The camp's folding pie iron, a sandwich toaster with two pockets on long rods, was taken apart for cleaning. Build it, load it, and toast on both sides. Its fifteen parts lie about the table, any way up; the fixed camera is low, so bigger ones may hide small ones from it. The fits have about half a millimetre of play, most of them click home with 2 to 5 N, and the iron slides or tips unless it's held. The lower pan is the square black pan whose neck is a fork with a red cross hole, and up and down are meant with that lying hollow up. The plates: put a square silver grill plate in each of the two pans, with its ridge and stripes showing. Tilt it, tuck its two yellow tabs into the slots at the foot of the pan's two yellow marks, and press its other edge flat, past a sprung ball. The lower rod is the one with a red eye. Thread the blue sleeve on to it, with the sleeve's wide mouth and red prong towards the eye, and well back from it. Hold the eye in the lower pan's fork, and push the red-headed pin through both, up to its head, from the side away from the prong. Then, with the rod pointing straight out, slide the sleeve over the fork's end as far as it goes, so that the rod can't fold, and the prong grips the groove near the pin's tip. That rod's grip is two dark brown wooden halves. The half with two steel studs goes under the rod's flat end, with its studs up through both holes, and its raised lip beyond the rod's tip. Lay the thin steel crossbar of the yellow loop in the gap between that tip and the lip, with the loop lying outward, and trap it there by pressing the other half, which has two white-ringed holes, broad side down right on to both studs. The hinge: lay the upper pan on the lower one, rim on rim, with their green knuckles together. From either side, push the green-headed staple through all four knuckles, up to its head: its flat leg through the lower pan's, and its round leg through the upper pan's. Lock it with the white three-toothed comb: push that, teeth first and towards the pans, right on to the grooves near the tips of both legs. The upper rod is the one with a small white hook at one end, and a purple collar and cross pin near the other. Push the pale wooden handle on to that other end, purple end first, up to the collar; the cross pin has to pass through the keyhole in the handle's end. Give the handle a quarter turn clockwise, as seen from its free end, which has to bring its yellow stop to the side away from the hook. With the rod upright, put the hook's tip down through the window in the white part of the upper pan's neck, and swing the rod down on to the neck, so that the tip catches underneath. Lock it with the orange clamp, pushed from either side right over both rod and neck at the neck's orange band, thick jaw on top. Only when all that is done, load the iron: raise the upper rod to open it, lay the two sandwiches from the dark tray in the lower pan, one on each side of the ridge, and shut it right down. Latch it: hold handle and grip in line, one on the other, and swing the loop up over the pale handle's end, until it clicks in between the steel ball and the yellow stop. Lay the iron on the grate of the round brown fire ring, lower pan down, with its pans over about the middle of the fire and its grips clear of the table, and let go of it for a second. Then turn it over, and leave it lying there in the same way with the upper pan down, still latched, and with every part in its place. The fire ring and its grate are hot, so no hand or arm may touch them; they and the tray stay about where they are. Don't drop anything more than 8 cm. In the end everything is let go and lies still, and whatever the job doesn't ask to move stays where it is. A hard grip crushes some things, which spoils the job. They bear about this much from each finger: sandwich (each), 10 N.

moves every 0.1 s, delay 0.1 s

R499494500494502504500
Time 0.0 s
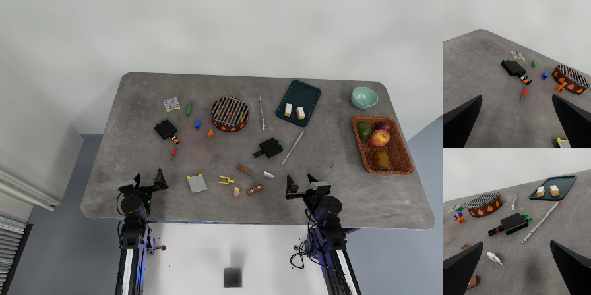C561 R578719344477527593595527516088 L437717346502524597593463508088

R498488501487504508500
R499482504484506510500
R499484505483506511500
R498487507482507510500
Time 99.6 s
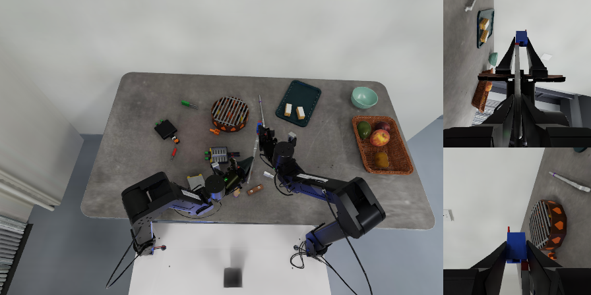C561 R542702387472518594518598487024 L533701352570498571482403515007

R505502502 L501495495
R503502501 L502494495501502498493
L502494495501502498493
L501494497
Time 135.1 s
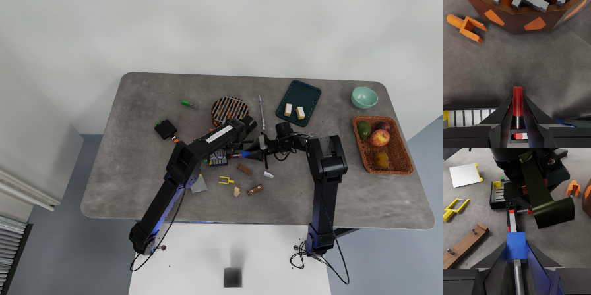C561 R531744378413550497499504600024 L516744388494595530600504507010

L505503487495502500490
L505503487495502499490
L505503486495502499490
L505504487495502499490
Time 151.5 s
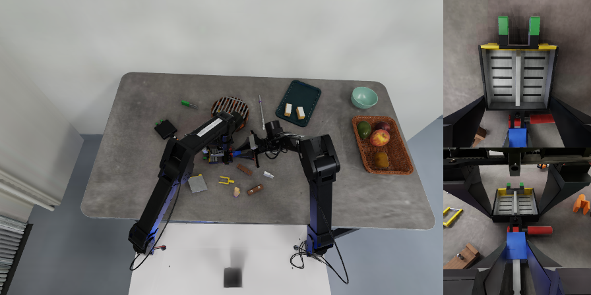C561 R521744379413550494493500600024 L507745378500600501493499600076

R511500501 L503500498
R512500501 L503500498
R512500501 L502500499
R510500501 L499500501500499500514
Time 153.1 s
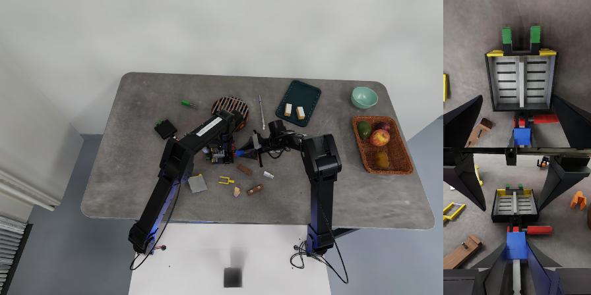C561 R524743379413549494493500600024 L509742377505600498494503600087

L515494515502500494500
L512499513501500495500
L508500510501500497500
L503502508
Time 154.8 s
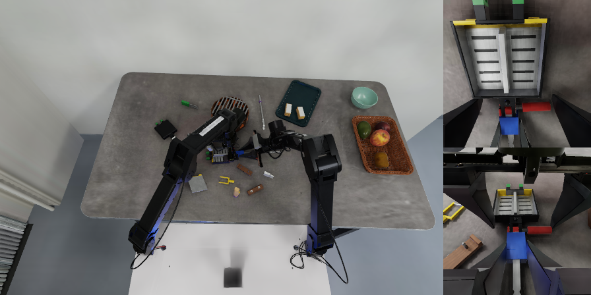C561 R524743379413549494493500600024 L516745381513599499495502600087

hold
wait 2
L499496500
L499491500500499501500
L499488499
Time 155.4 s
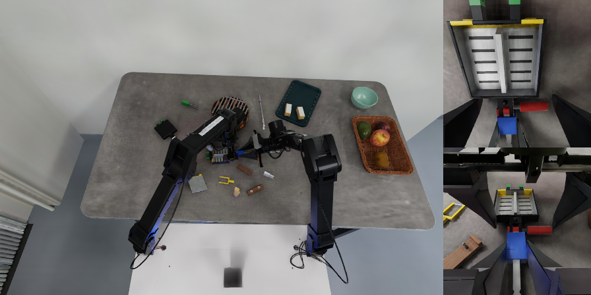C561 R524743379413549493493500600024 L516744382513599500495501600087

L501488498500498501500
L498494493499499502500
L496498490499499503500
L495500488499499503500
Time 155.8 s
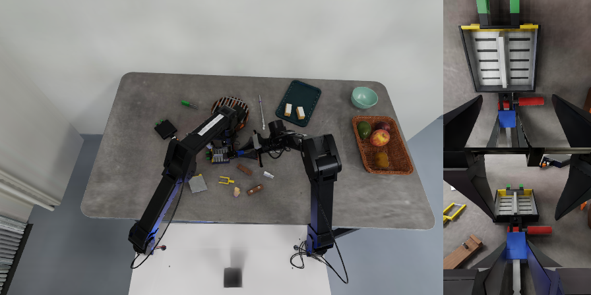C561 R524743379413549493493501600024 L515742382511599500494501600087

L494500489500499504500
L492504493500500505500
L492507496499500505500
L495507497499500504500
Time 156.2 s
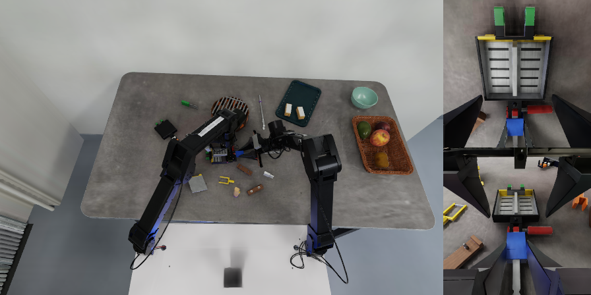C561 R524743379413549493492501600024 L512742379506600500493500600087

L495509497499500504500
L497508497499500503460
L499505497499500501460
L501503499500500500460
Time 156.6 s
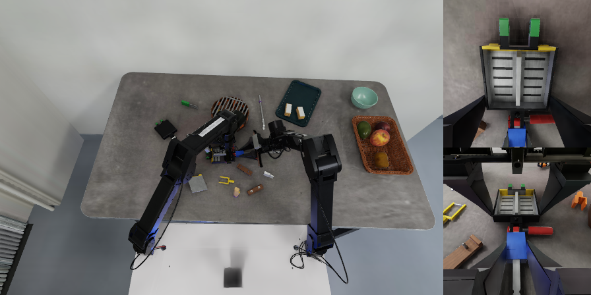C561 R524743379413549493493500600024 L510744378502600499493501600076

L501503500500500500460
L501502500500500500460
L501502499
L501502500
L500502499
L500502499
L500502499
L500502499
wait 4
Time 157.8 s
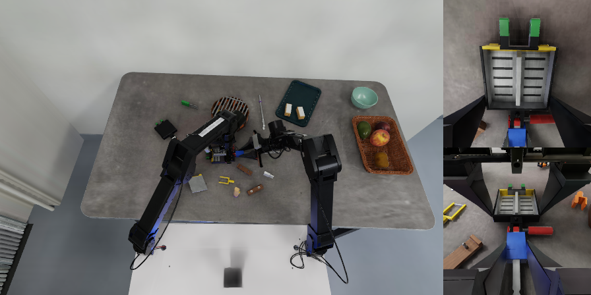C561 R524743379413549493493500600024 L510744378502600500494500600076

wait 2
R502500500
R505500500
R507500500
R509500501
R510500501
R510500501 L498501501
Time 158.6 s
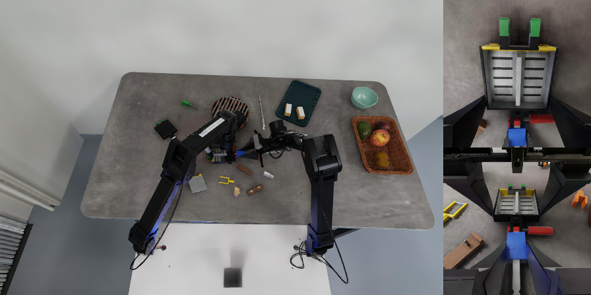C561 R525743379413550493492500600024 L511744378504600500493500600076

R510500502 L496501501
R511500502 L495501500
R510500502 L494501500
R508500502 L493501500499500503490
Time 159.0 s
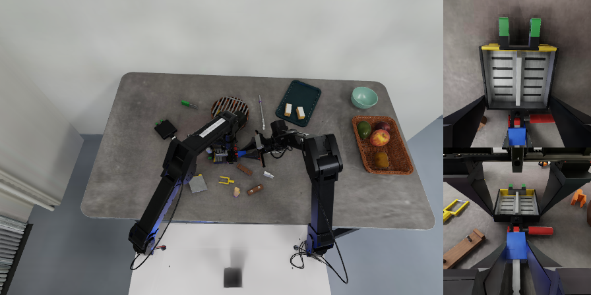C561 R527743379413549493492500600024 L513744378505600500493500600076

R507500502 L492501500499500503490
R507500502 L492501500499500503490
R507500502 L492501500500500503490
R506500502 L492501500500500503490
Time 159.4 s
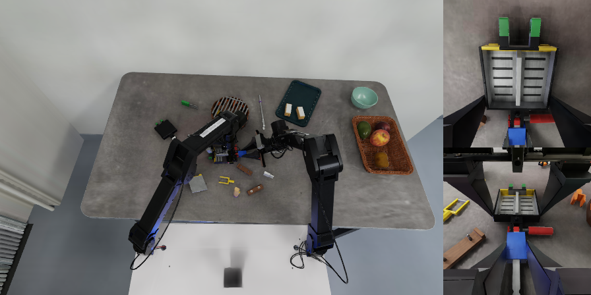C561 R527743379413549493492500600024 L513744378505600500493500600076

R506500502 L492501500500500503490
R506500502 L492501500499500503490
R506500502 L492501500499500503490
R506501502 L492501500499500503490
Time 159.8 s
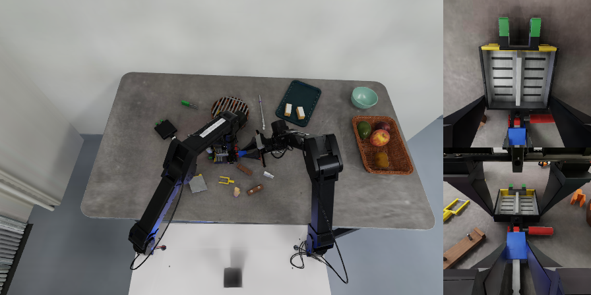C561 R527743379413549493491500600024 L513744378506600500493500600076

R505501502 L491501500500500504490
R505500502 L491501500500500504490
R505500502 L491501500500500504490
R505500502 L491501500500500504490
R505501502 L491501500500500504490
R505501502 L491501500499500504490
R505500502 L489501500499499504490
R504500502 L487501499500499504490
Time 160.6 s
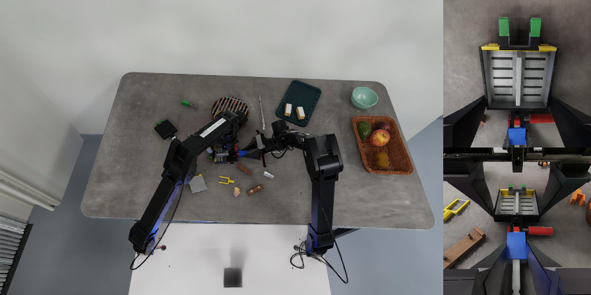C561 R528743379413549493492500600024 L514744378506600500494500600076

R504500502 L486501499500499503490
R504501502 L484501499499498504490
R504501502 L483502499498498505490
R504501502 L482502499498498505490
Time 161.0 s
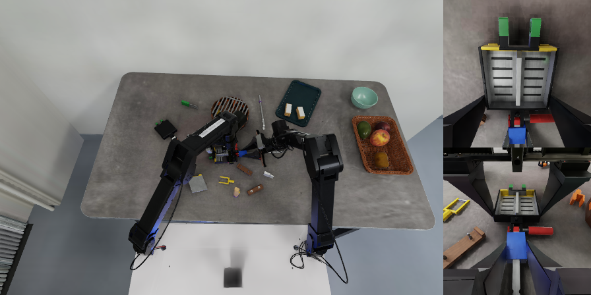C561 R528743379413549493491500600024 L514744378507600501493499600076

R504501502 L482501499499498505490
R504501501 L482501499499498506490
R505501502 L482502499498498506490
R504501502 L482502499498498506490
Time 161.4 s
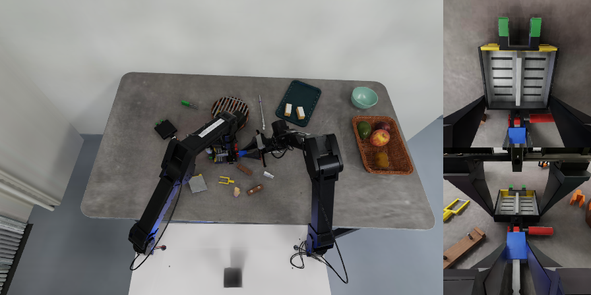C561 R528743379413548492491500600024 L514744378508600501493499600076

R504501502 L482501499498498506490
R505501502 L482501499498498506490
R504501502 L482502499498498507490
R504501502 L482502499498498507490
R505501502 L482501499499498506490
R505501502 L482501499499498506490
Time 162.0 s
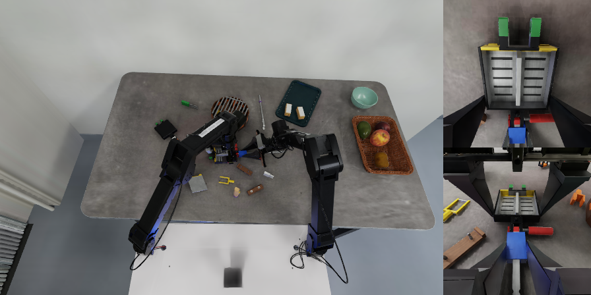C561 R528743379413548492491500600024 L514744378508600501493500600076

R504501502 L482502499499498507490
R504501502 L482502499498498507490
R504501502 L482501499498498507490
R508501502 L482501499499498507490
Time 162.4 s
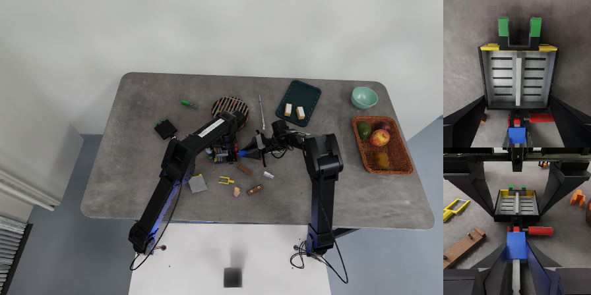C561 R528743379413548492491500600024 L514744378509600501493500600076

R512501503500502499490 L482502499499498507490
R514501503 L482502499499498507490
R516501503 L481501500499498507490
R517501503 L480502500499498507490
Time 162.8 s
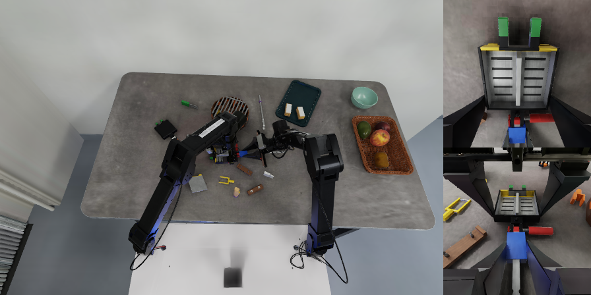C561 R529743378413548492491500600024 L515744378509600501494500600076

R518502504 L478502500499498508490
R516502504501503498490 L476502500499498509490
R514502505501503498490 L474502501499497510490
R513503505501503498490 L472502501499497510490
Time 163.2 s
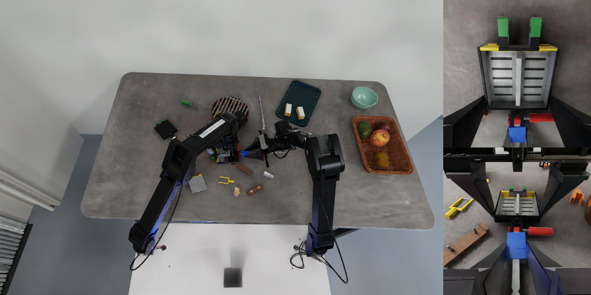C561 R530743378412547492491500600024 L516744377512599501494500600076

R512503505501503497490 L472502501498497510490
R512503505501503497490 L472502501499497510490
R512503506501503497490 L472502501499497510490
R512503505501503497490 L472502501499497510490
R512503505501503497490 L472502501498497510490
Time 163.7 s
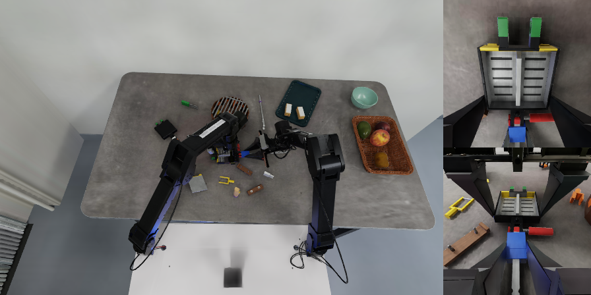C561 R530743378412547492491500600024 L516744377512599501494500600076

R512503505501503497490 L472502501498497510490
R512503505501503497490 L472502501498497510490
R512503505501503497490 L472502501499497510490
R512503505501503497490 L472502501499497510490
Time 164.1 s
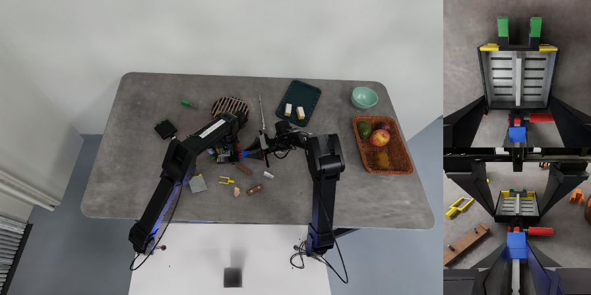C561 R531743378412547492491500600024 L516744377512599501494500600076

R512503505501503497490 L472502501499497510490
R512503505501503497490 L472502501499497510490
R512503505501503497490 L472502501499497510490
R512503505501503497490 L472502501498497511490
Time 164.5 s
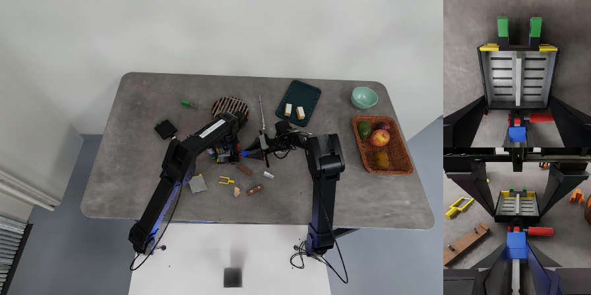C561 R531743378412547492491500600024 L516744377512599501494500600076

R516503506500503497490 L472502501498497511490
R518502507501503497490 L471502501499497510490
R520502507501503497490 L470503501499497511490
R521503507501504497490 L469502501499497511490
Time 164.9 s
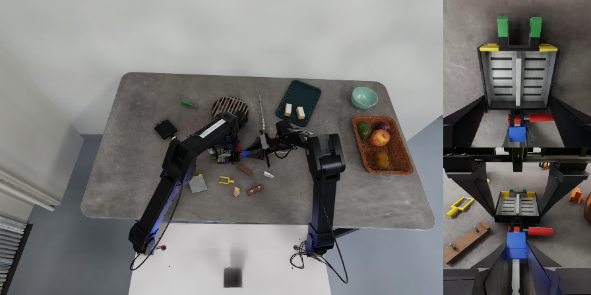C561 R531742378412547491491501600024 L517744378514599500495500600076

R522503508501504497490 L467503501499497513490
R523504508501504497490 L465503501499496514490
R522504508501504497490 L464503501499496514490
R519505508502504497490 L462504501499496515490
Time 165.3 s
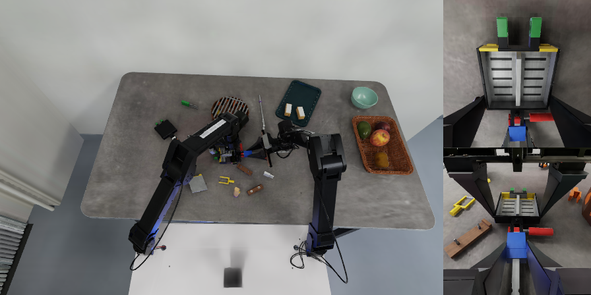C561 R534742378412547491491501600024 L519743377516599501495500600076

R517505509502504496490 L460504501498496515490
R517505509502504496490 L459504501498496516490
R517505508501504496490 L459504501498496516490
R517505508502504496490 L459504500498496516490
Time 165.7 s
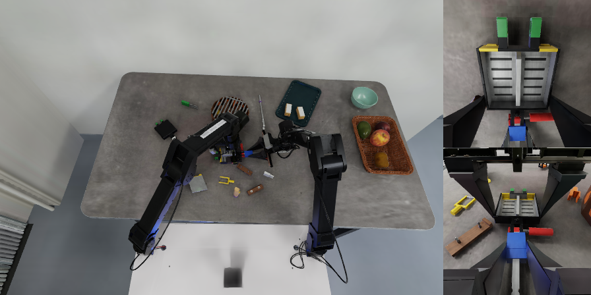C561 R534742378412546491491501600024 L520743378517599501495500600076

R516505508502504496490 L458504500498496516490
R516505508502504496490 L458504500499496516490
R516505508501504496490 L458504500499496516490
R516505508501504496490 L459503501499496516490
